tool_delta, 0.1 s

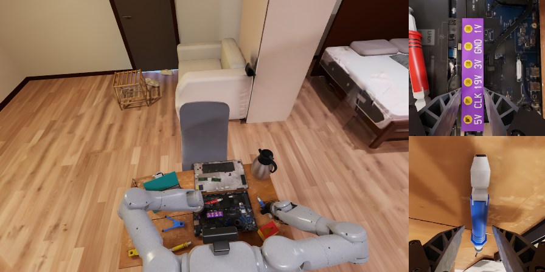R 343 1231 467, -21 87 45, -90 0 -43, 37. L -33 1205 404, 26 97 3, 10 0 -99, 29. Camera 1251, -3 75 66, 100 3 0

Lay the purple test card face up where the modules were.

R502501504500500500499 L500499501500500500471
